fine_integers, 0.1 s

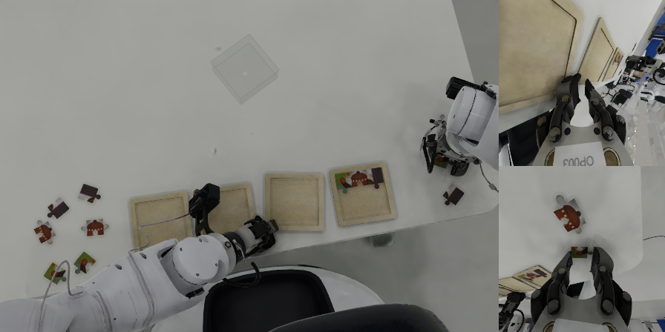R 421 -368 12, 1 1 -100, -50 -87 -1, 36. L 348 -19 17, 30 -65 -70, 29 -64 71, 6. Camera 131 59 1392, 24 -4 -97, -18 -98 0
42103,-36767,1215,-30276,8075,-92,3590,34832,-1936,1668,23067,4974,2117,640

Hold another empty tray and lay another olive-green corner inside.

42004,-36546,1117,-30201,8046,-58,3013,34636,-1861,1493,23109,5003,2075,772
